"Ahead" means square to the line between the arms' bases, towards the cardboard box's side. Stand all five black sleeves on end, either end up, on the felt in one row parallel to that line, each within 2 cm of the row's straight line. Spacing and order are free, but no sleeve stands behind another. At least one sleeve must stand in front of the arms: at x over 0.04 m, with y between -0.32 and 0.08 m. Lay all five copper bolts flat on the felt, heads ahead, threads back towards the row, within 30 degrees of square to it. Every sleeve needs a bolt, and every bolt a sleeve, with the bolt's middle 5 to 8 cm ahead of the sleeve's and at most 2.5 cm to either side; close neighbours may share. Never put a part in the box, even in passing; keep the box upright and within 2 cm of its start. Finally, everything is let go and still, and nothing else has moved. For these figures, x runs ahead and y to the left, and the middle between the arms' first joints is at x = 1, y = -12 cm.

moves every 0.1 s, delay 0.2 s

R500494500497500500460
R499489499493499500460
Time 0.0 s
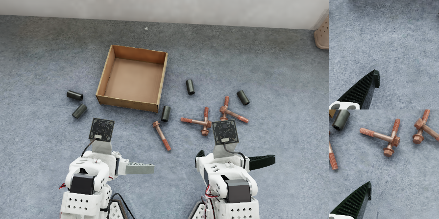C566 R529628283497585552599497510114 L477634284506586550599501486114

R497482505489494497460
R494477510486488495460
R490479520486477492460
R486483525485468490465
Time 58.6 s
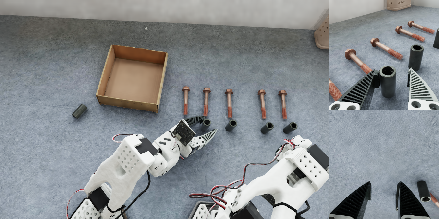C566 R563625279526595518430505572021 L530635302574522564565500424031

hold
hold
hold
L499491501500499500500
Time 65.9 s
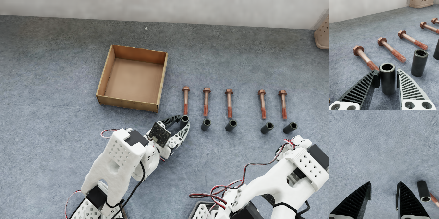C566 R563625279526595518430505572021 L516635303564524573576499435027

L502497500
L502496500
L502496501
L502496500
L501497500
L501498500
L502498500
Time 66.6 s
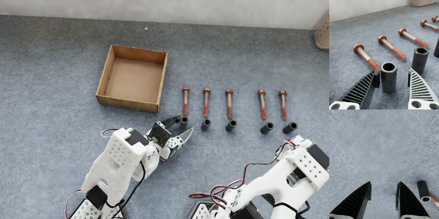C566 R563625279526595518430505572021 L516635303564524573576499435031

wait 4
L500493500
L500485501
L496482506497497503500
L494482512494495505500
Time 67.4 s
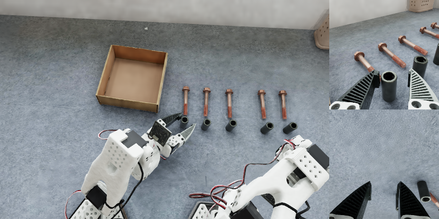C566 R563625279526595518430505572021 L517632304564521574576499435031

L484481510493492505500
L476482505491491506500
L472485498490491506514
L473485492491492505514
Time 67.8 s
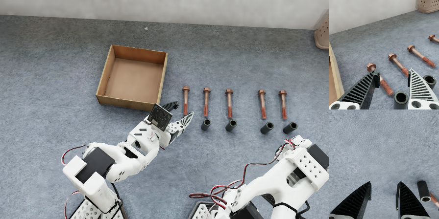C566 R563625279526595518430505572021 L512622307555533577581499442031

L474488488492493504510
L475489486493493503500
L477492483493494503500
L479492481494495502500
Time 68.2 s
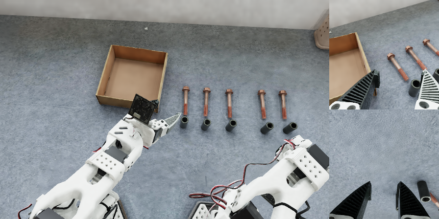C566 R563625279526595518430505572021 L501616303544545578587499451045

L481493480495495502500
L483495481496496502500
L488500487497497501500
L493504492
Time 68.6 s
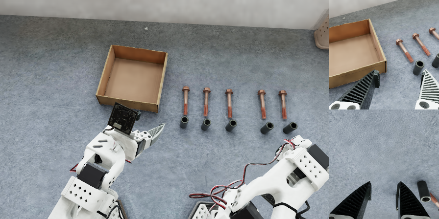C566 R563625279526595518430505572021 L494614296538552576590499455045

L496504496
L498503499
L499502500
L499502500
